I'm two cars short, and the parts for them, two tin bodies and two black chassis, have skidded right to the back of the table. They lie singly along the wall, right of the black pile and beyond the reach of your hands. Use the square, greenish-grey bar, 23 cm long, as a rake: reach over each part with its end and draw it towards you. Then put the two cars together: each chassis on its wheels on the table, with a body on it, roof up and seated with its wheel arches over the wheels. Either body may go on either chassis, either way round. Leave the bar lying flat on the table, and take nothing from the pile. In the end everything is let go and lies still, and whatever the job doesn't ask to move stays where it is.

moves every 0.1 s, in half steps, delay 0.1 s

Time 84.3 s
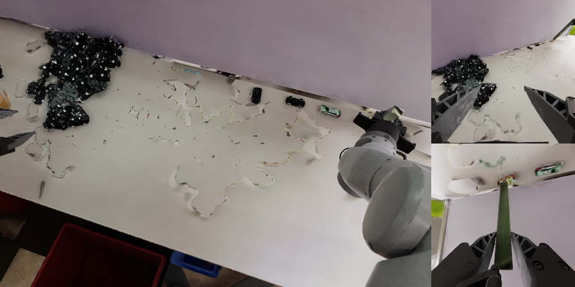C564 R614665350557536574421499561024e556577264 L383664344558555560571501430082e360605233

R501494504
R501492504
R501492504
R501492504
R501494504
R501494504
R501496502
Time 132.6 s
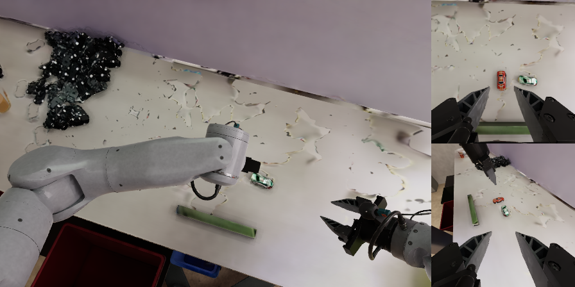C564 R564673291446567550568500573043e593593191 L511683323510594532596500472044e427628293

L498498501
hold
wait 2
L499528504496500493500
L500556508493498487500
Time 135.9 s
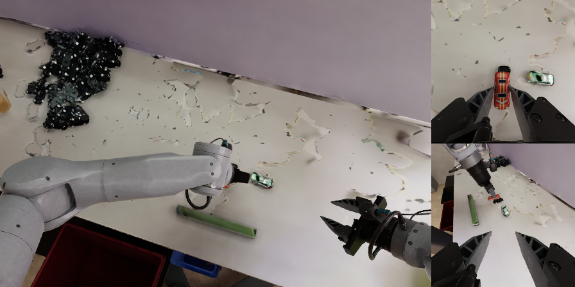C564 R564673291446567550568500573043e593593191 L508703320516594529596492472029e421633290

L488504441507508511490
L494502456506506507490
L498500478
L501500489
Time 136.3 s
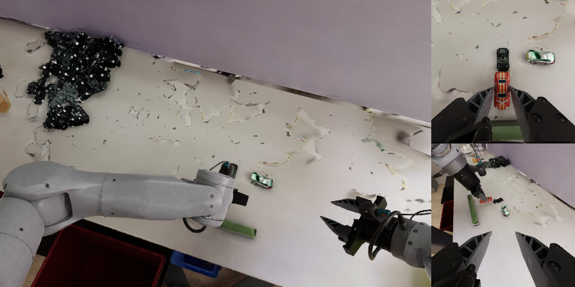C564 R564673291446567550568500573043e593593191 L506704310511594533595500468029e421634288

hold
hold
L509500527500498500490
L518500553500496500490
L524498574499494498490
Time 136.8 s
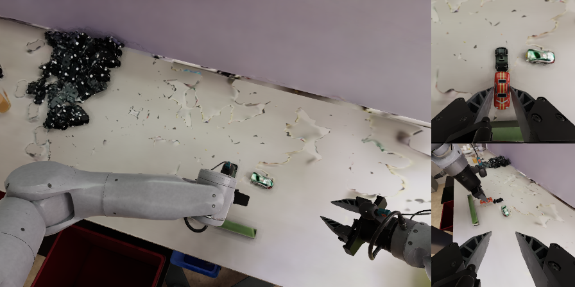C564 R564673291446567550568500573043e593593191 L507704312511594533595500468029e422634288

L526498576499494498490
L520502561
L515506540
L508514521
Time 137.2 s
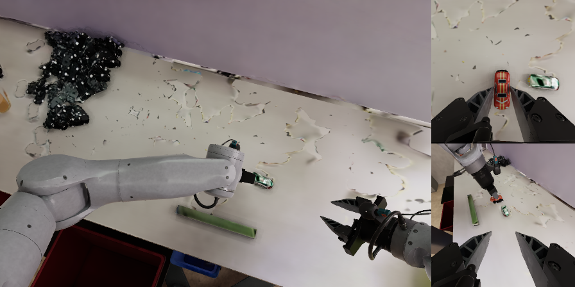C564 R564673291446567550568500573043e593593191 L512706326511594533596499471029e428632290

L503518510
L500518500e505494505
L499514498e503492505
L499504504
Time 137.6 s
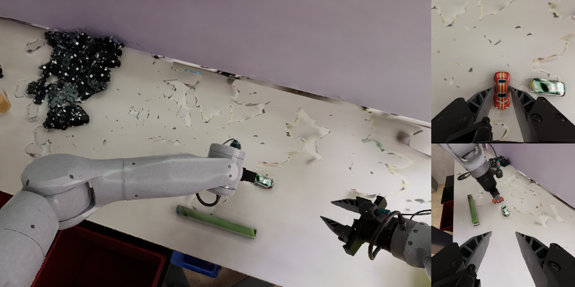C564 R564673291446567550568500573043e593593191 L512709326511594533596499471029e430632291

hold
hold
hold
L501498502502498499516
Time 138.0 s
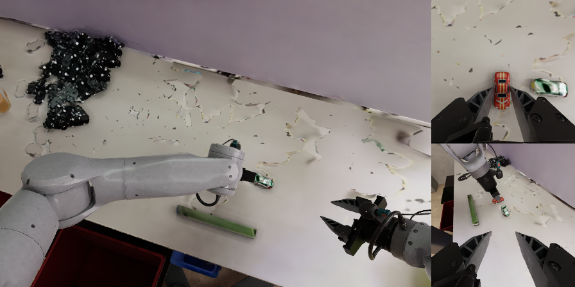C564 R564673291446567550568500573043e593593191 L512709327510594533596500471029e430631291

L500498500502498499516
L501500498500500500511
hold
hold
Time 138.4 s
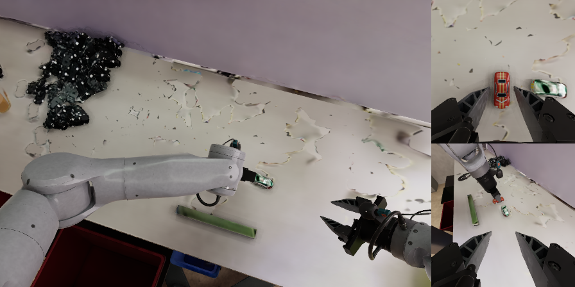C564 R564673291446567550568500573043e593593191 L512709327510594533596500471044e430631291

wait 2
L499476496
L498454492
L500424492
L497408490
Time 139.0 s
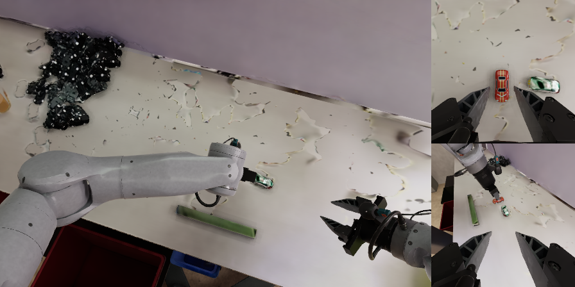C564 R564673291446567550568500573043e593593191 L511701324509594533596500472044e428629292

L500408492
L500416492
L500436494e494452524
L501452498e497448526
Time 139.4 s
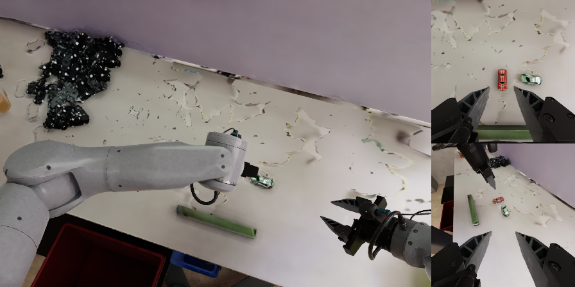C564 R564673291446567550568500573043e593593191 L511687322510594532596500472044e426625295

L498474507
L499490504
hold
hold
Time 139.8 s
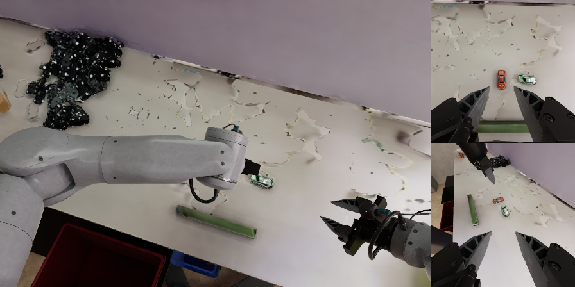C564 R564673291446567550568500573043e593593191 L511682322510594533596500472044e426620297

hold
hold
hold
hold
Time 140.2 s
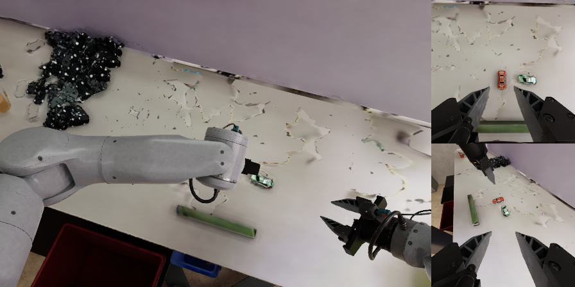C564 R564673291446567550568500573043e593593191 L511682322510594533596500472044e425619298

hold
hold
hold
hold
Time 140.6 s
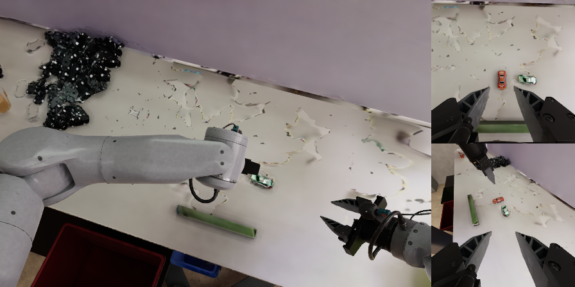C564 R564673291446567550568500573043e593593191 L511682322510594533596500472044e425619298

hold
hold
hold
hold
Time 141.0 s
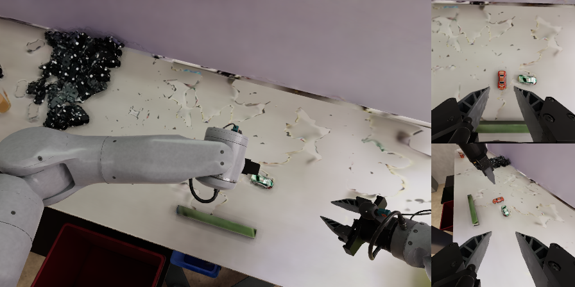C564 R564673291446567550568500573043e593593191 L511682322510594533596500472044e425619298

done
